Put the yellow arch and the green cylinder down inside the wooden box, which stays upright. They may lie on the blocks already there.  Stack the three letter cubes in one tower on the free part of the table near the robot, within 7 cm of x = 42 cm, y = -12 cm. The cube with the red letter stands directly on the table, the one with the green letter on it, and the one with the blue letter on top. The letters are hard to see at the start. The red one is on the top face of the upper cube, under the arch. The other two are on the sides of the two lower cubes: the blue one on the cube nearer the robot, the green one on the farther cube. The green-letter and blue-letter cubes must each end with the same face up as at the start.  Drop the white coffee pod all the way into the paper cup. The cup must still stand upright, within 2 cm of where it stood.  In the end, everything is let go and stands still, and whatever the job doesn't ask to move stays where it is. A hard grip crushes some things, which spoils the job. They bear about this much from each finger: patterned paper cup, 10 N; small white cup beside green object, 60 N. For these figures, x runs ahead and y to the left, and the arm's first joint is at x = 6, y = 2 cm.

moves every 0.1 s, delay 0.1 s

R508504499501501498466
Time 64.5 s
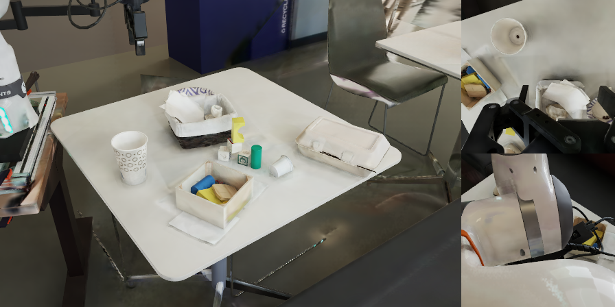C535 R445603503499600493465506594088e331499515

R516508498501501496466
R528515496503503493468
R536522494504504492478
R535522495504504493487
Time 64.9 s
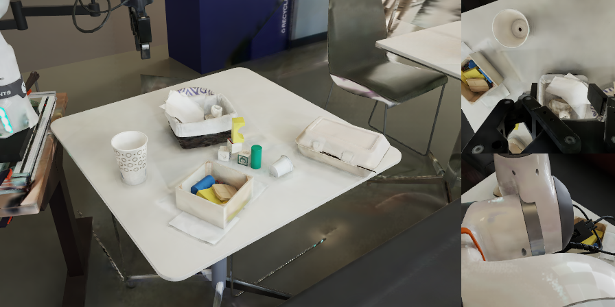C535 R450604502504600494467507594063e334499515

R537524495504503492500
R541523495504503491500
R543522495505503491500
R545523494505503491500
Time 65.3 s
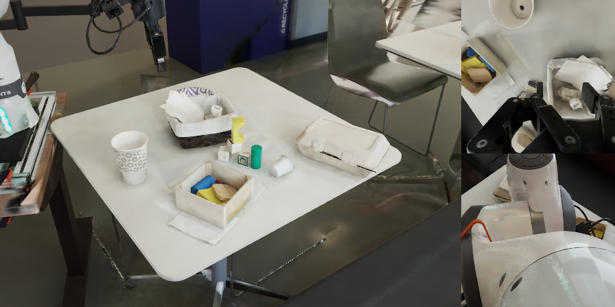C535 R460611501513599497472507596054e343498515

R547523493505503491500
R547522492504503491500
R548523492503503491500
R549524492503503490500
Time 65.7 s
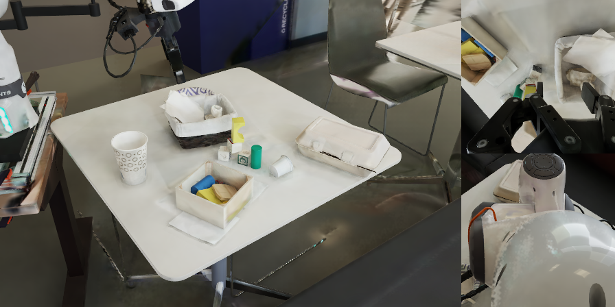C535 R472618499523597501476505597054e355499516

R548523492503502490500
R548524491503502490500
R549524490503503490500
R549524491502503491500
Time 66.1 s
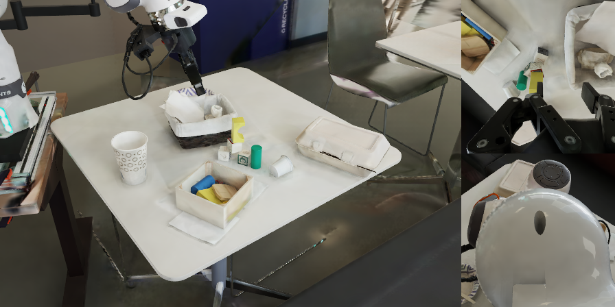C535 R484624497534594504481502598054e368501518

R547523492502502491500
R542521493502502492500
R536517492501501493500
R530514492501501494500
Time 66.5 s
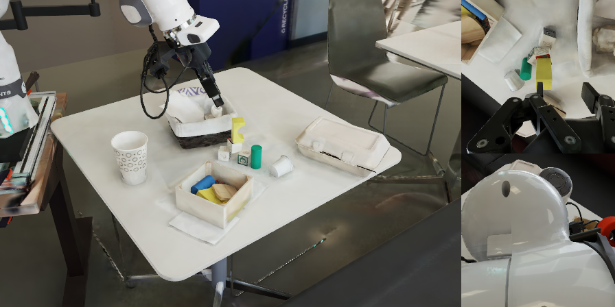C535 R496631496542591506484501599054e380506520

R526510493501501495500
R519506495501500496500
R516505496500500497500
R515504497500500497500
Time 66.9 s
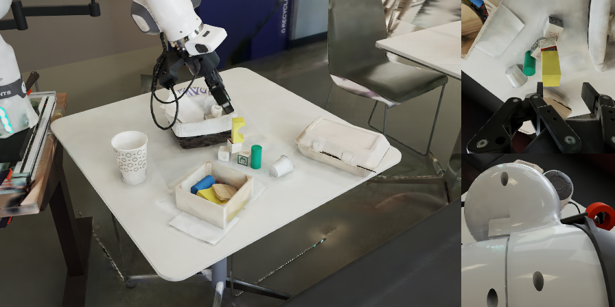C535 R502634494545589506486500599054e387509519

R514504497500500497500
R514505497501500496500
R514505497501501496500
R513505496500501497500
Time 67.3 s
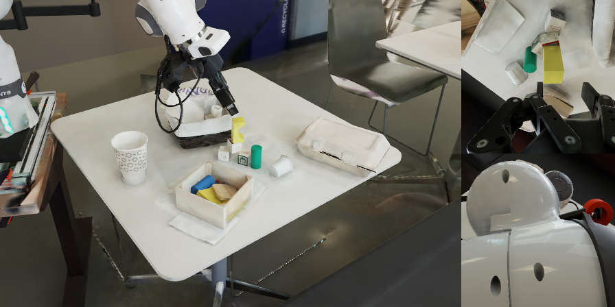C535 R504635494547588507486500599054e389511519

R510504496
R508503498
R506502499
R505501499
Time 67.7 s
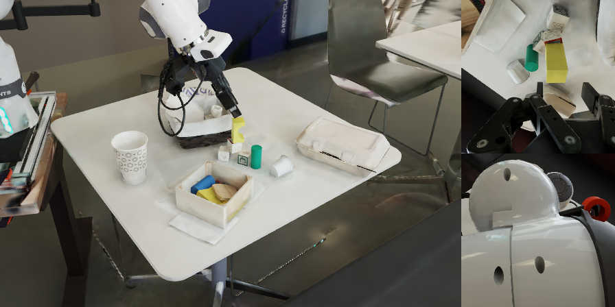C535 R506636493548587507487500599054e391512518

R505500498
R504500498
R503500498
R502501499
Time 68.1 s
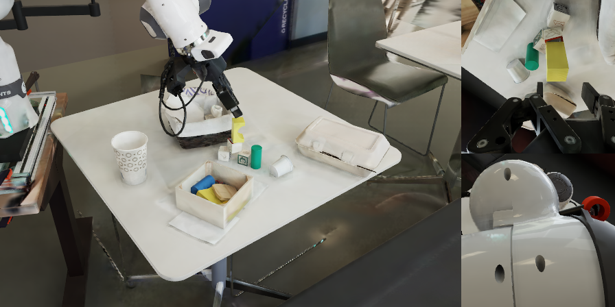C535 R507636493549587506487500599054e391512518

hold
hold
hold
hold
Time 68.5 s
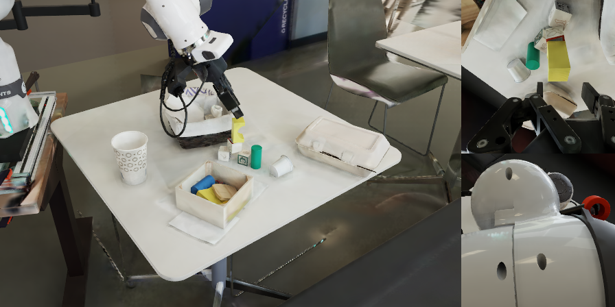C535 R507636493549587506487500599054e392513518

hold
R500510499500499500500
R501521497500497500500
R502531497
R504537496
R504528497
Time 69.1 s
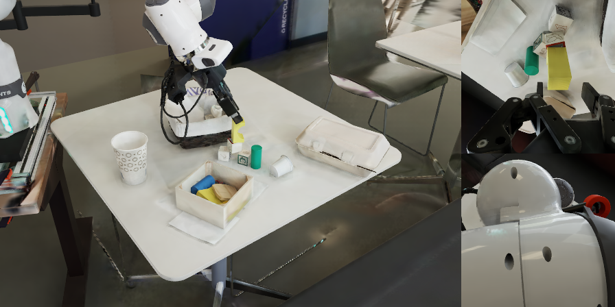C535 R507641493549587508485500599054e394515516

R504517498
R504506499
R503499500
R501498501
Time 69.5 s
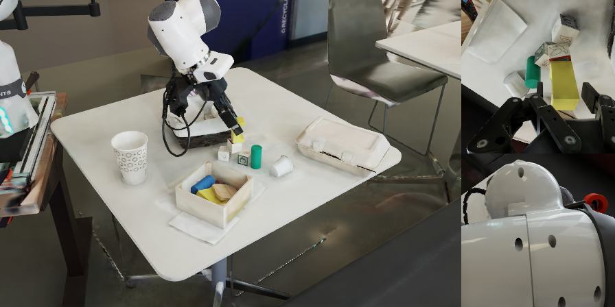C535 R507648492549587508484500599054e398518514

hold
hold
R498500500
R498500500500500500460
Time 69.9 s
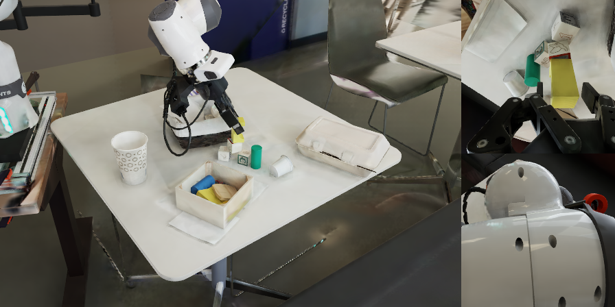C535 R508647492549587508484500599054e398518514

R498500500500500500460
R498500500500500500460
R498500500500500500460
R498500500500500500467
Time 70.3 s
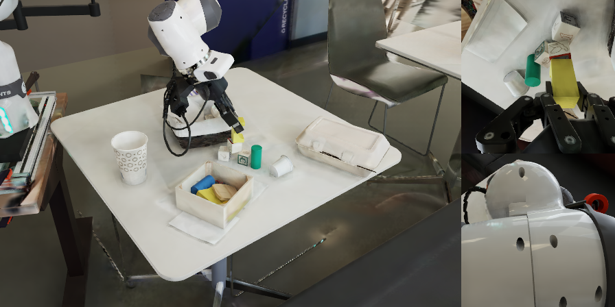C535 R508648492549587508484500599032e398518514

R498500500500500500470
R498500500500500500470
R498500500500500500470
hold
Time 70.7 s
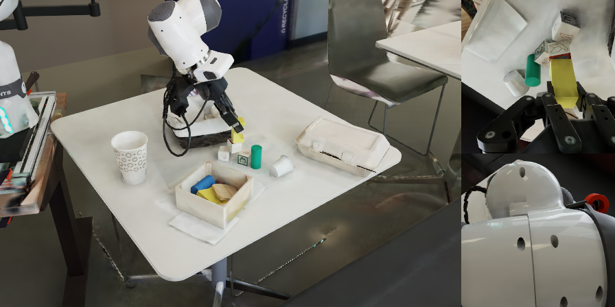C535 R508647492550586508484500599031e398518514

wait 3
R498489500
R498477500
R497469499498499506490
R496464498497497512490
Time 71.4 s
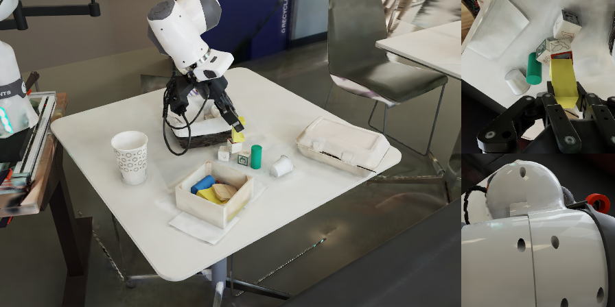C535 R508646491550586507484502599031e397517515

R491468495496496518490
R487474490496496522490
R484482477494496524490
R485487464493496525490
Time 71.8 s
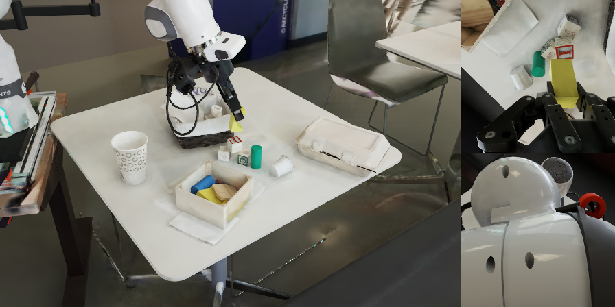C535 R506637489535593505477503597031e393514519

R486492455492496524490
R488496450491496523490
R494500458492498519490
R495503458491498520490
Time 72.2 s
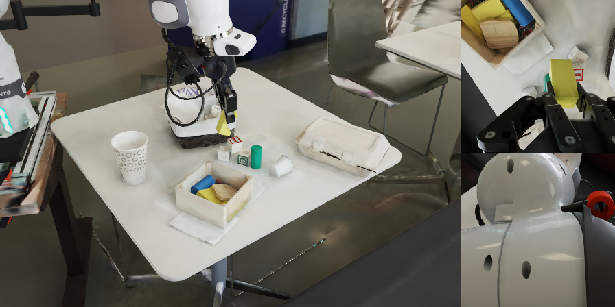C535 R500634478515599502469503595031e394515518

R494504455490497522490
R497503463491498518490
R497504460490498519490
R495505459490497520490
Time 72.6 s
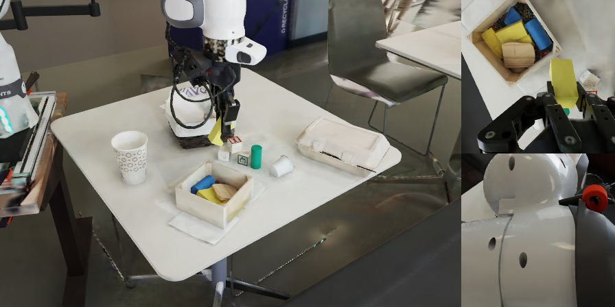C535 R497635468498600497464502593030e400520517

R497503465491498517490
R498506466490497518490
R498507468490496519490
R498506472490496518490
